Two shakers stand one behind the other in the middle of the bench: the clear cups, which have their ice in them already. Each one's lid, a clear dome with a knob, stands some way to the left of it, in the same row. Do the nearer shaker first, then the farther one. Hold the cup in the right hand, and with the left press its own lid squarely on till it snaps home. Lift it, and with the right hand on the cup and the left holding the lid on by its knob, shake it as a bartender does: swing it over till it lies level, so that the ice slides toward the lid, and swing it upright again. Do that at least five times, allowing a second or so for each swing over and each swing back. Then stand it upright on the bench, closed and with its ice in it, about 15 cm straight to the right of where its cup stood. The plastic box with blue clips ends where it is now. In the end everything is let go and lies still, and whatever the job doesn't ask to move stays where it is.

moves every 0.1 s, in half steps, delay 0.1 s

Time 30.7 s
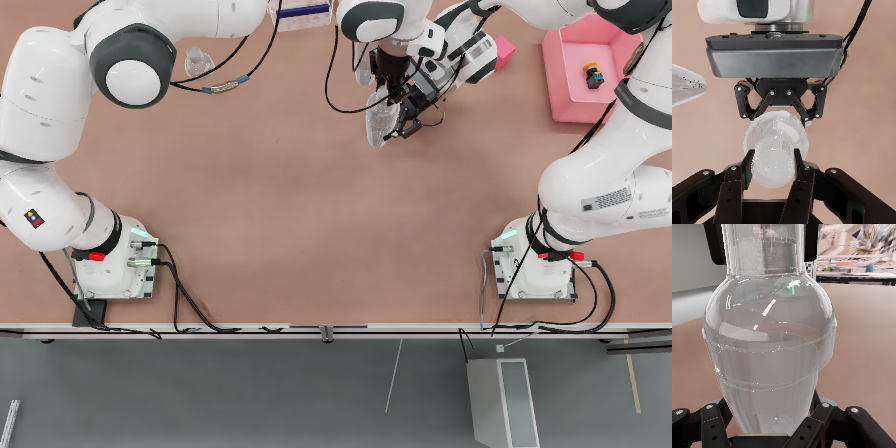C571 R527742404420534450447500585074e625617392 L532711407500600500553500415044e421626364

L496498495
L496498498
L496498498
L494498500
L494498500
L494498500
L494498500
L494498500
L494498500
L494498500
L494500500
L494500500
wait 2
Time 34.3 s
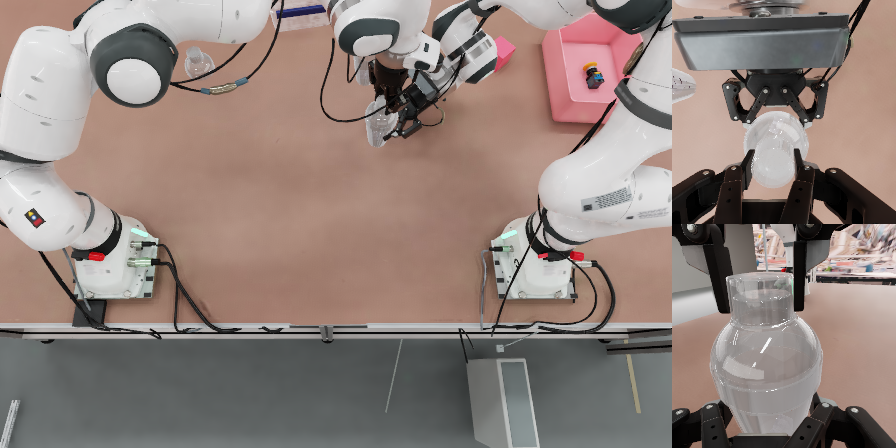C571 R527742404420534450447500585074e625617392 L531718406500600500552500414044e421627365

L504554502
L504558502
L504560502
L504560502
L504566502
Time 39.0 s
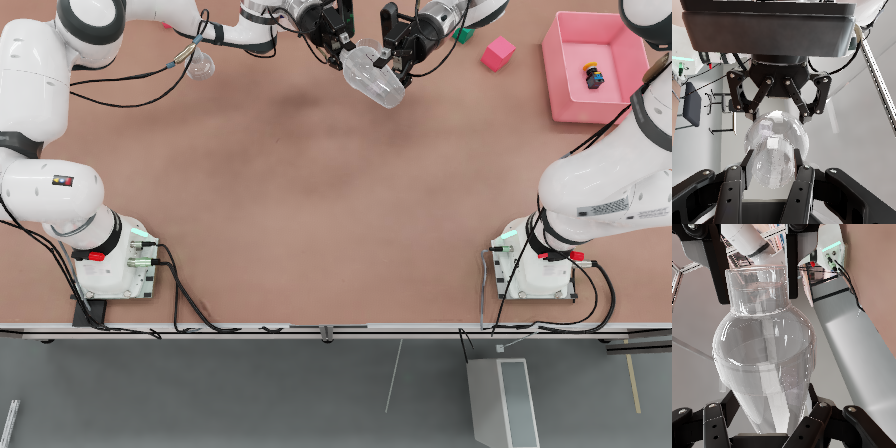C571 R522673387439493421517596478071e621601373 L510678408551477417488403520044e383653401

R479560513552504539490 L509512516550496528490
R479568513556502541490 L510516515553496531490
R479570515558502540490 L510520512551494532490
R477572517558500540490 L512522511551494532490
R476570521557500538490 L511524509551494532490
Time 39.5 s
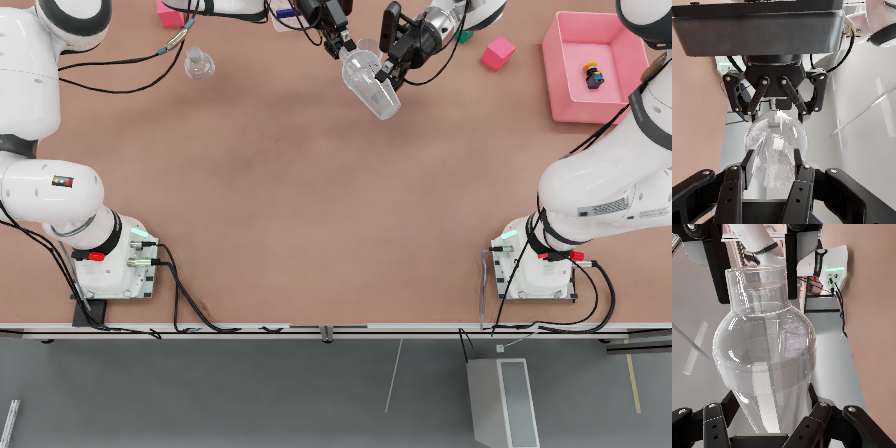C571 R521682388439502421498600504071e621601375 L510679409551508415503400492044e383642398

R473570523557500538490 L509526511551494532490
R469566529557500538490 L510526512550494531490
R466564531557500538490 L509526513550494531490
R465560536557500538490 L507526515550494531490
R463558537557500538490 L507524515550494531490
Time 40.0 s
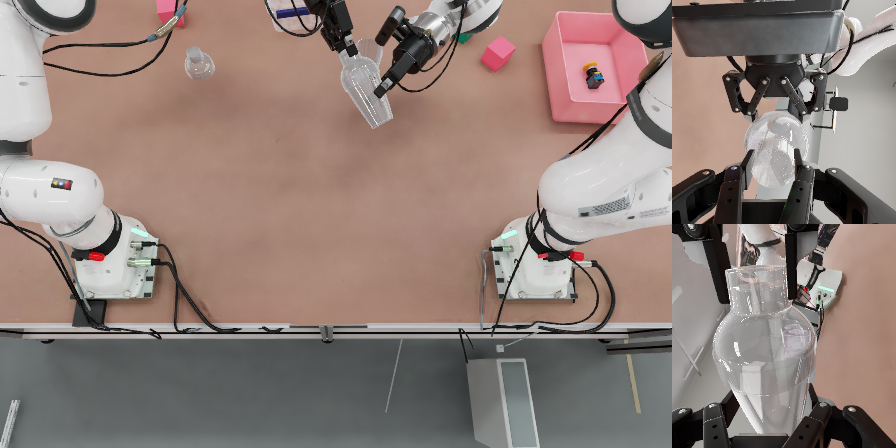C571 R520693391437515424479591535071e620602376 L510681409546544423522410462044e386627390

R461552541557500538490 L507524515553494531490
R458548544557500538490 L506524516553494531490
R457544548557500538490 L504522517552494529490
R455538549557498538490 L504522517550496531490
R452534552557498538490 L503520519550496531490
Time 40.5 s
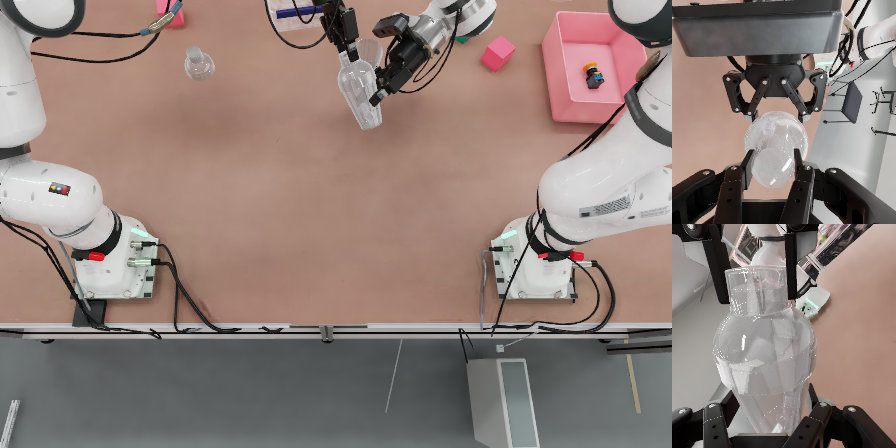C571 R516703397433527431462567563071e619604377 L509684410533577445538436434044e390615379

R451528553555498540490 L503520521549496529490
R449522554555498540490 L501520523550496528490
R448518556555500540490 L498520523550496528490
R443512557554500541490 L497518524550496528490
R442506555554500541490 L494516524549496529490
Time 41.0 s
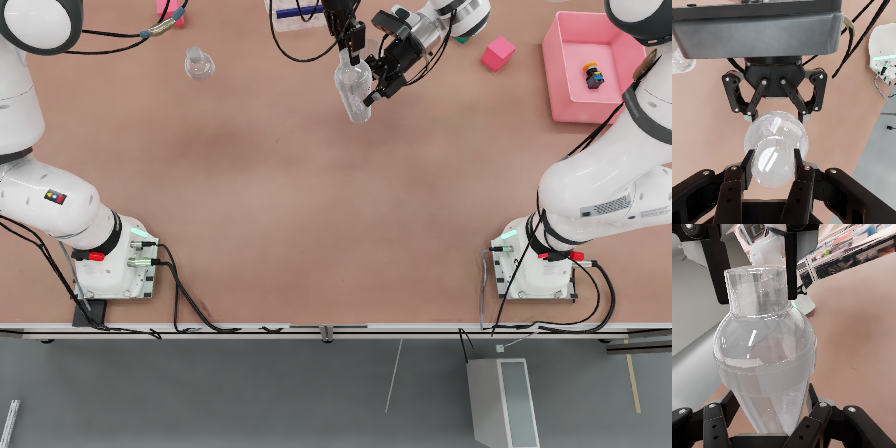C571 R512709405428534439452539578071e619605379 L509685412518594470547465419044e395609370

R442500555554500541490 L492516525549496529490
R442498555554500541490 L494516526549496529490
R461492525524500522490 L497514518519496510490
R479488494494500505490 L502512511489496494490
R492482475472502489490 L503510510466496479490
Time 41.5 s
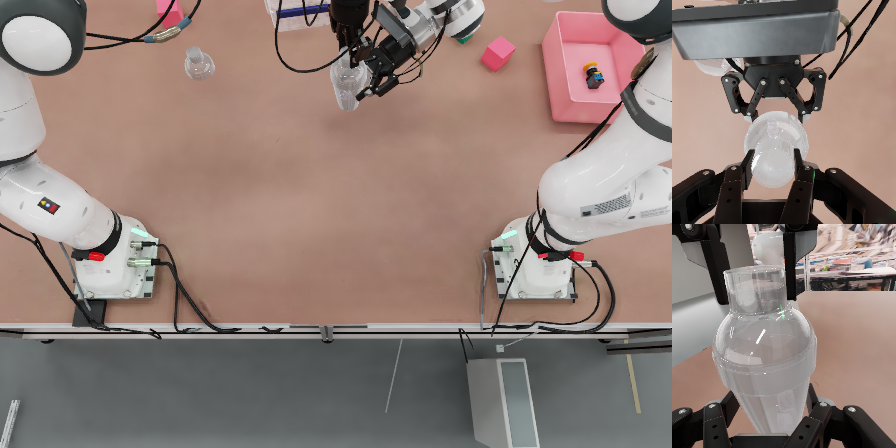C571 R508711412423536447447511584071e619606380 L508686413503600495551494414044e399606363

R503480463460502481490 L508510506454498471490
R512476456455500478490 L514508501449498465490
R519476452455498475490 L521510497446498465490
R525472452454498474490 L526510496446500465490
R528468452455498472490 L530510495445500463490
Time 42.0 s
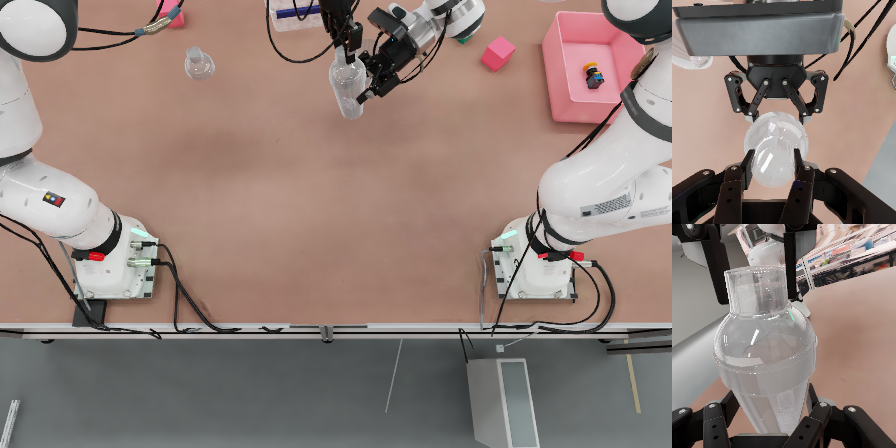C571 R509708406427532440452539579071e619606380 L506685413518594471549466420044e394607368

R526462454454498471490 L529506494445500463490
R526456457454498471490 L532502494445500463490
R526448462454500471490 L531496497445500463490
R524444466456500470490 L531492497445502460490
R522440470456500470490 L533490498445502460490
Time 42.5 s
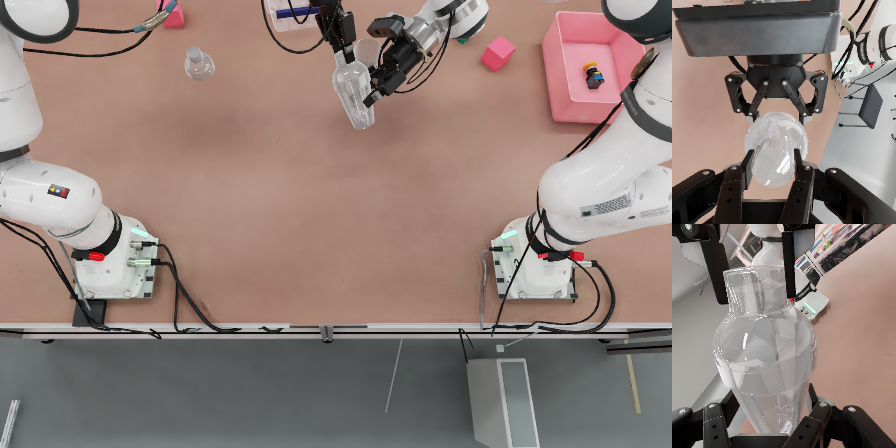C571 R514704397433524430461569560071e619606380 L507685411534576445541435436044e389612377

R522438473456502470490 L534490500445502460490
R519436479456502470490 L533488501444500459490
R516434481456502470490 L533488501444500459490
R512432487456504470490 L531486502444500459490
R508430491456504470490 L530484504444500459490
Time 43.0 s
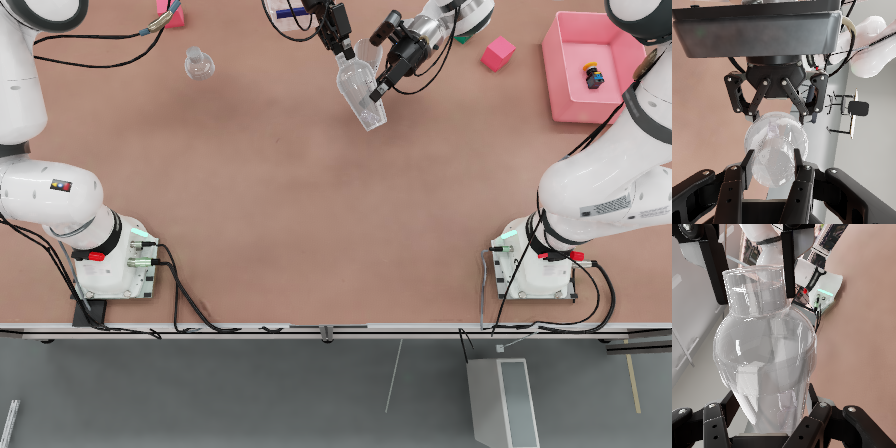C571 R519694390439513422478592532071e620605379 L508683409548544424524410463044e385624388

R502428496456506470490 L528482508444500459490
R496426501456508470490 L526480512444498459490
R491426508455510472490 L523478515444498459490
R488426513455510472490 L523478517445496460490
R486446515470510481490 L523482517460496469490
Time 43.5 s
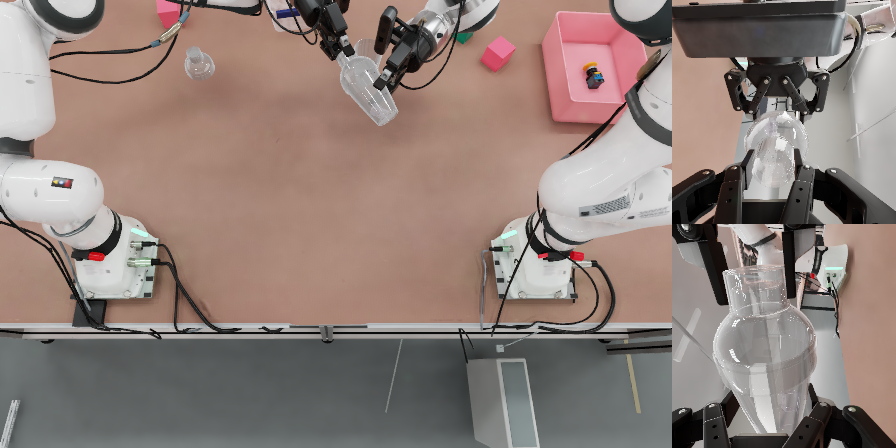C571 R521683387442501419499600502071e621604378 L509681408552509415506400493044e383637396

R484450519472510482490 L523484517461496470490
R482452518473510484490 L521482519465496472490
R480450520473510484490 L518480518465496472490
R480462520482510489490 L520484520472494477490
R480468523484510490490 L518486521475494477490
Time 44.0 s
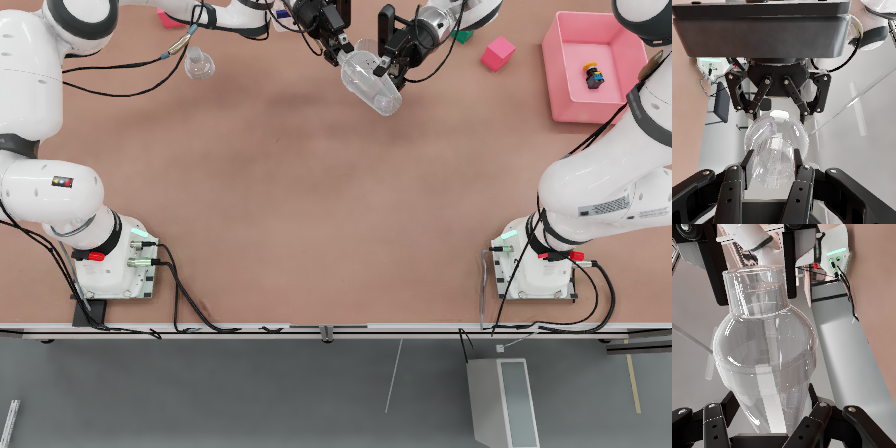C571 R521677387442494419510598486071e621603377 L509679408552489415495401510044e383647400

R478470524485510492490 L518486521477494480490
R478470524485510492490 L518484521475494480490
R477470525485510492490 L517484523475494480490
R477470525485510492490 L517484523475492480490
R477474525488512492490 L517486523477492480490
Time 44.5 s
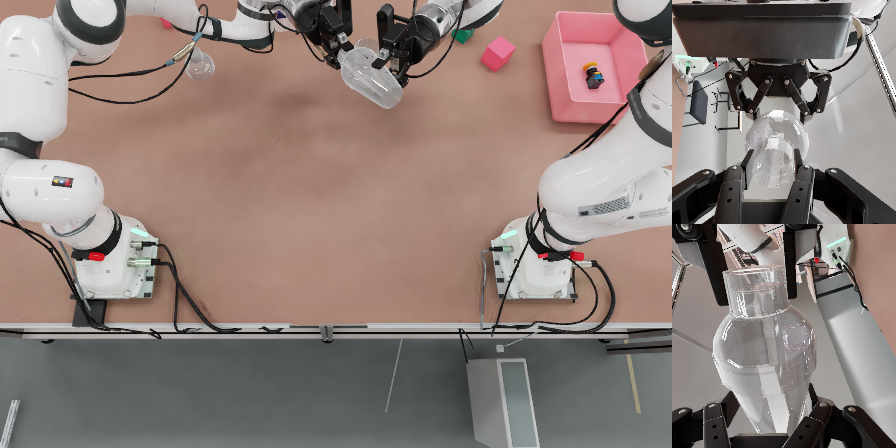C571 R521672388441489420518595474071e621603377 L509678408550475417488403522044e383654401

R478480524492512494490 L517488523483492483490
R480486523497512497490 L517488523487492488490
R480490520500512500490 L518490521490494488490
R480490520500510500490 L518490521491494489490
R480492520501510502490 L518490521492494491490
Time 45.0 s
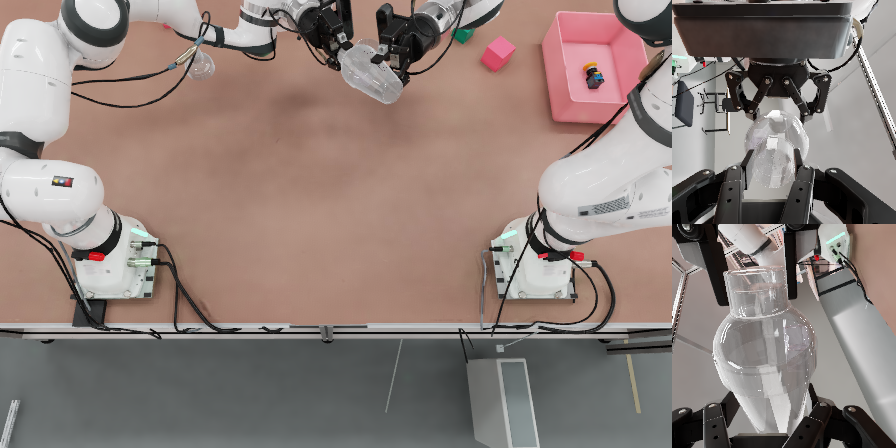C571 R521671388441487420520593470071e621603376 L509678408550470419485405527044e384657402

R482494518501510502490 L517492520492494491490
R482496516503510500490 L517494517493494492490
R482498513504508502490 L517494514495494494490
R482498513504508502490 L518492511496494495490
R482498510504508502490 L518492511496494495490
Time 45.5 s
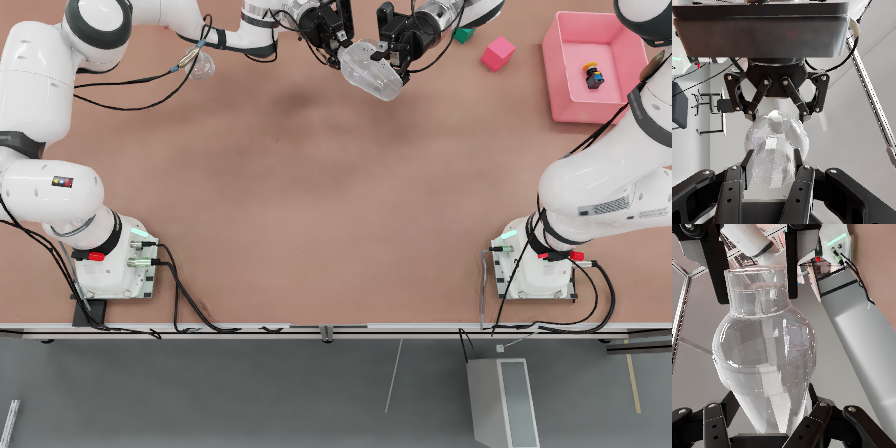C571 R521670389440487421520593469071e622603376 L509678409549467419483406528044e384658402

R482498510504508502490 L518492511496494495490
R485516507518508511490 L518498511512494505490
R487532503534508521490 L519502510526494515490
R487550500546508529490 L518506508541494523490
R489566496557506536490 L517512504550496531490
R487574498561506534490 L516518500555496537490
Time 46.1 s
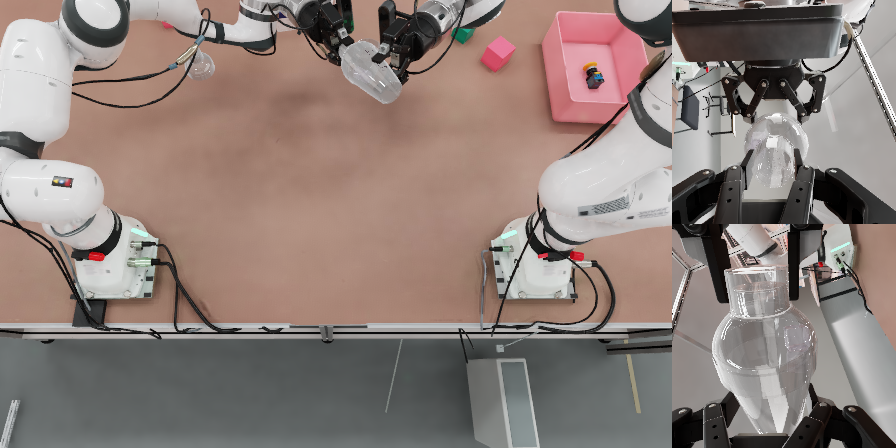C571 R521673389439491421511597480071e622603376 L510677411552479417487402517044e384653400

R486578499563504536490 L513522497557498538490
R483578502561504534490 L512524495558498540490
R480578504561502534490 L509526495555496540490
R477578510561502534490 L507528496555496540490
R473576515561502534490 L506528498555494540490
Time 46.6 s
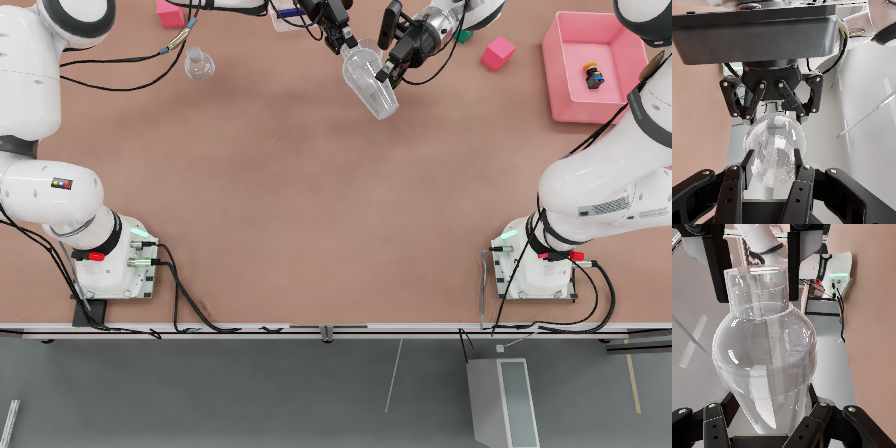C571 R521684390438504421490599512071e621603376 L511679411552516416506401485044e386638395

R470574520560502533490 L503528500555494540490
R468572525560502533490 L503528503555494540490
R465568530560500533490 L501530504554494538490
R462564533558500534490 L500530506554494538490
R460560537558500534490 L498528507554492538490
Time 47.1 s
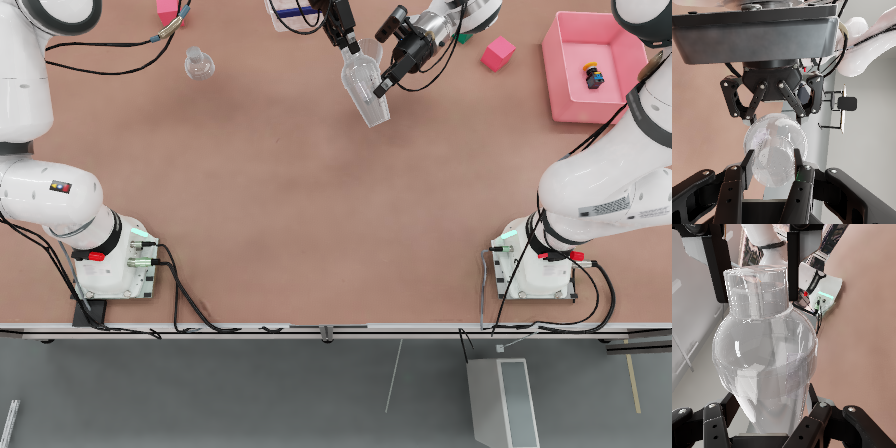C571 R519695393436517425473586543071e620603376 L511681411545552427524414454044e389624387

R457556539557500536490 L497528508554492538490
R456552543557498536490 L495528510555492537490
R453548546557498536490 L494526511554492535490
R451542550557498536490 L493526514554492535490
R448536553555498537490 L490524516553492534490
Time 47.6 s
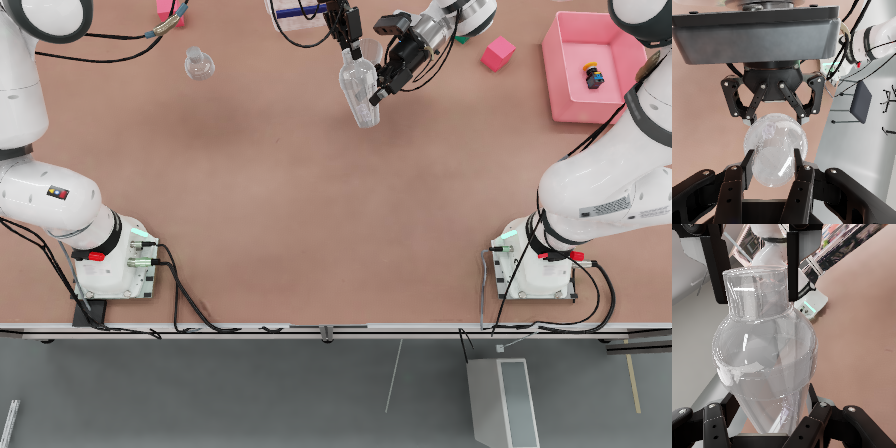C571 R516704399431528433459561567071e619604377 L511683411531580449539440430044e393614377

R445528555555498537490 L487522519553492534490
R442522558554500538490 L484520521553492534490
R439514561554500538490 L483518523554494532490
R436510560552500539490 L481516524554494532490
R436502560552500539490 L480514525554494532490
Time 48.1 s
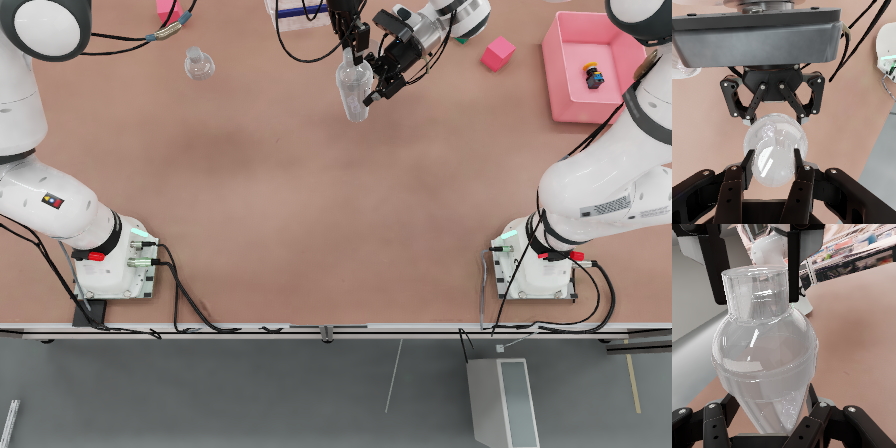C571 R511710407426536442449528582071e619605379 L511685413514596477548473416044e398609368

R434498562551500541490 L480512525553494531490
R454492532522500523490 L483510520525494513490
R473488502493502504490 L486510515493494495490
R487484482472504489490 L489508512472494482490
R497480471459504480490 L492506509458494473490
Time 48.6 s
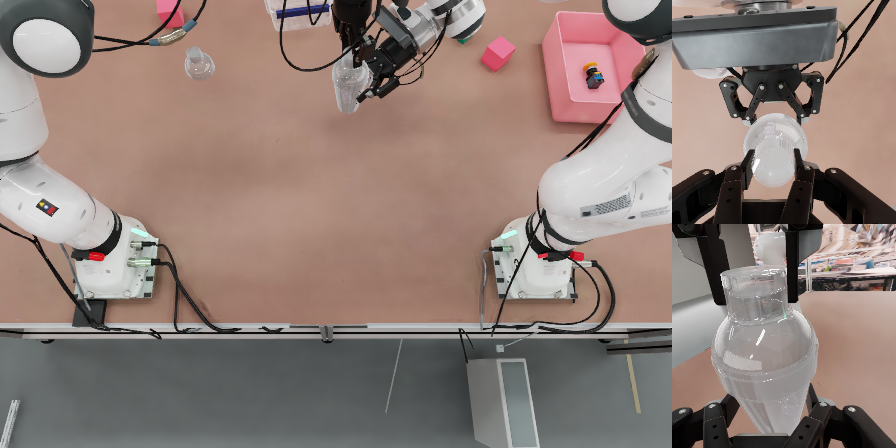C571 R508710410424536446448514584071e619606380 L509685413506599489550487414044e400607364

R506476464454502477490 L498506504453494469490
R515474459452498475490 L506508500451496468490
R522472458452498472490 L511508498451496468490
R522468458454498471490 L513506497450498466490
R521462461454498471490 L513504494449498468490
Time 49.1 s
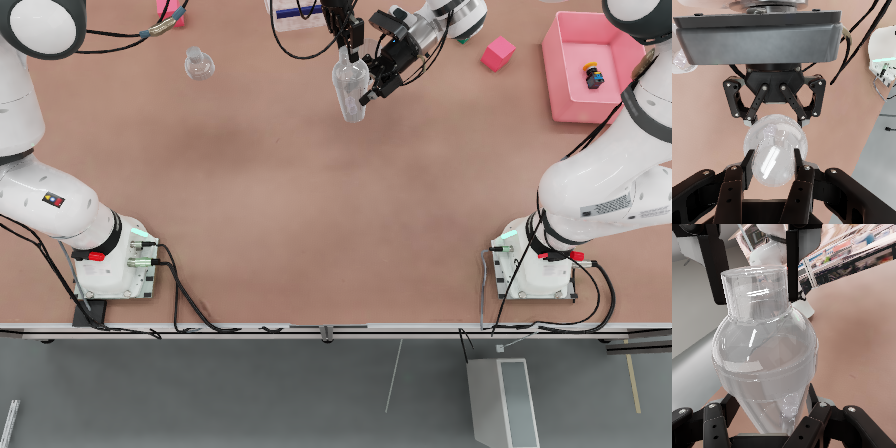C571 R511707403428529437454548575071e619606380 L509685413524589461546454424044e395609371

R521458461453498469490 L513500494449498468490
R523452465454498468490 L516498494449500468490
R522448468454500468490 L517496496450500466490
R519444473454500468490 L517494496449500465490
R519442476454500468490 L519492497449500465490
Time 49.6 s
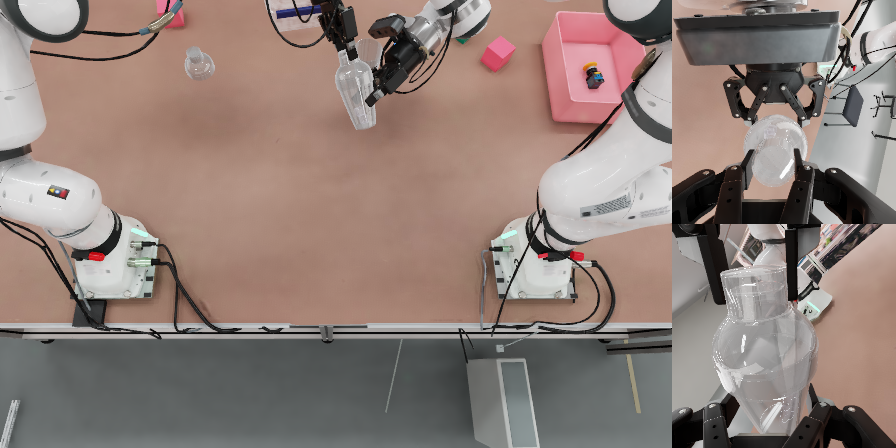C571 R515701395434522428463574556071e619605379 L509684411539569439537428441044e390615379

R516440479454500468490 L517492498449500465490
R513440484456502470490 L517492498449500465490
R511438488456502470490 L516490500449500465490
R506436492456502470490 L514490501449500465490
R500434497456504470490 L513488502449500465490
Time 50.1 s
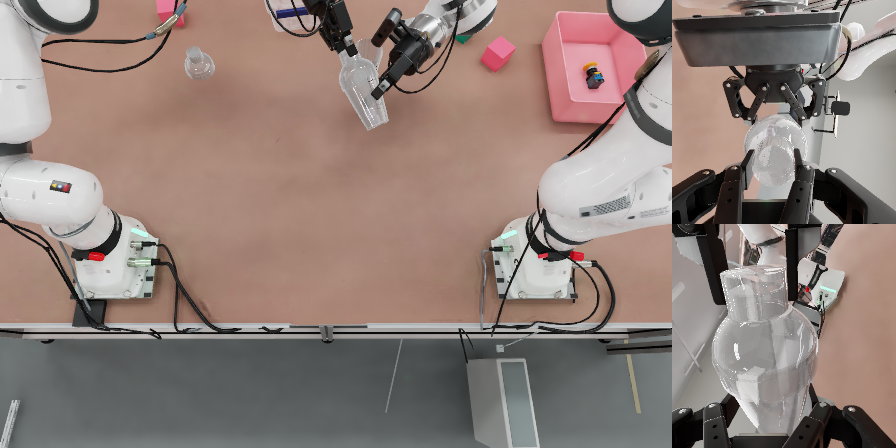C571 R520691389439511421482595527071e620604378 L510682410551535421518406470044e387628390

R496432501456506470490 L510486505447500466490
R491432508454506471490 L508484506449500468490
R489432512454506471490 L508484509449500468490
R487434516454506471490 L508484509450500466490
R484434519454506471490 L506484510450498466490
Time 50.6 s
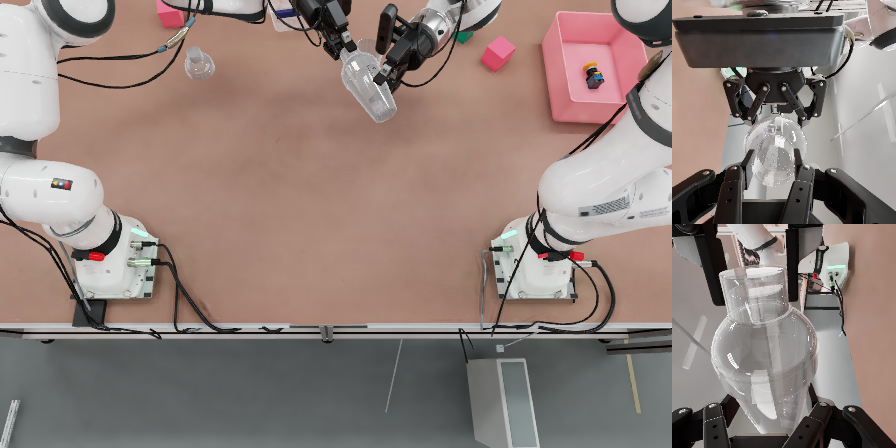C571 R521680387441498419502600496071e621603377 L510679409553498415499400501044e385643397

R483436523456506470490 L505486512449498465490
R480438525456506470490 L505486512449498465490
R483474520484506487490 L506492510479498484490
R489510512511508506490 L508500509507498502490
R491534508532508522490 L508502506531498518490
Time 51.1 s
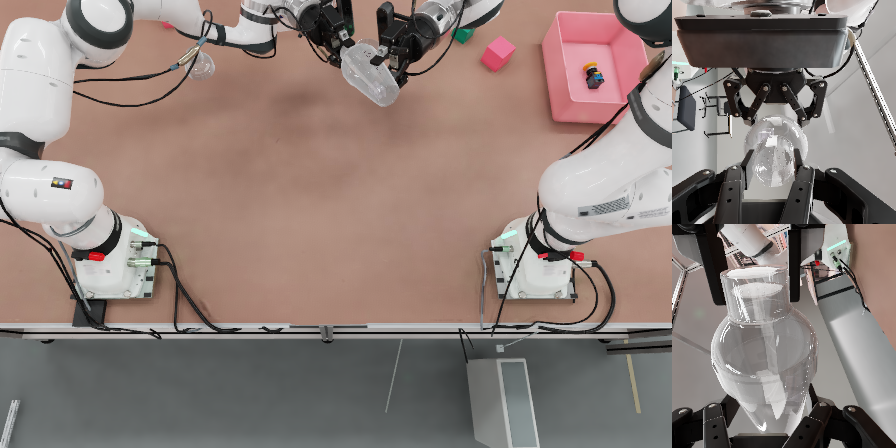C571 R520672389440490421517595475071e621603376 L510678410551470419484405525044e385654400

R491550505547506531490 L507506505549498529490
R490564503557506536490 L508512501555498537490
R490572503560504536490 L507518499558498540490
R487578506561504534490 L506524495558498540490
R484580509561502534490 L503528495556498541490
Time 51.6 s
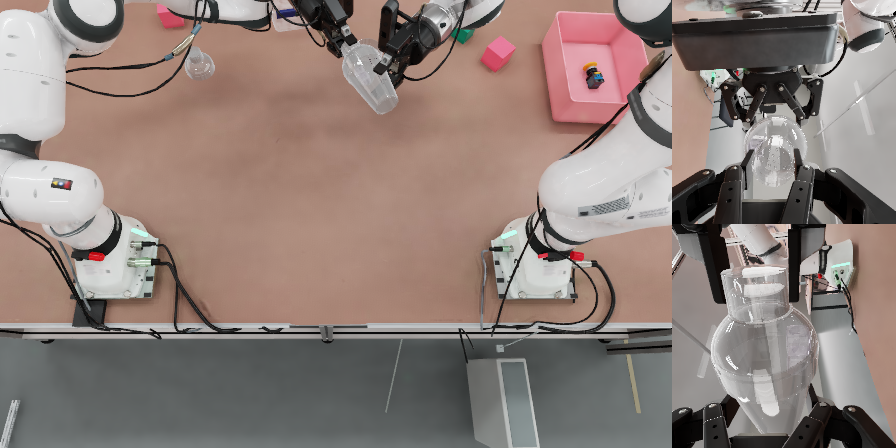C571 R521679389439499421498600500071e621603376 L511678411553501415498400497044e386644397

R479578513560502533490 L502530496555496540490
R477576517560502533490 L500530497555496540490
R474574522558502534490 L499532498555496540490
R471572528558502534490 L497532500555494540490
R468568533558502534490 L496532501555494540490
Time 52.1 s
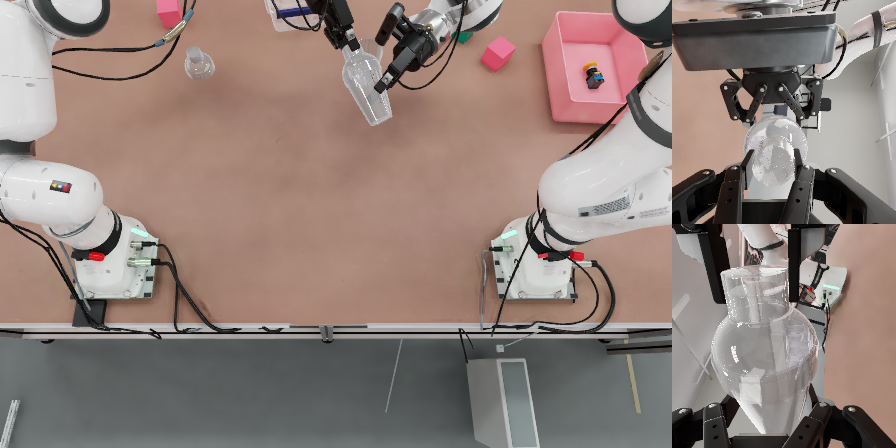C571 R520691391437512423479593532071e620603376 L511680411549538421517408466044e389629390

R465564536558500534490 L495530504555494540490
R461560541557500536490 L492530507554494538490
R458556544557500536490 L491530508554494538490
R457550548555500537490 L489530509554492538490
R455546549555500537490 L489528509553492537490
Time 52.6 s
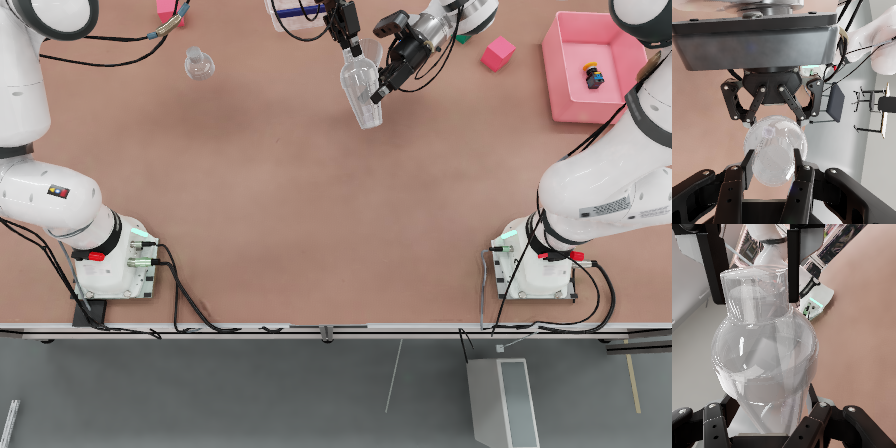C571 R517700395434523429465575557071e619603376 L511682412539567437531426441044e392618381

R453540553555500537490 L486526512553492537490
R450534556555500537490 L485524513553492537490
R446526560555500537490 L483522517554492535490
R441520561554500538490 L480520520554494535490
R448510547538500528490 L479518518538494526490
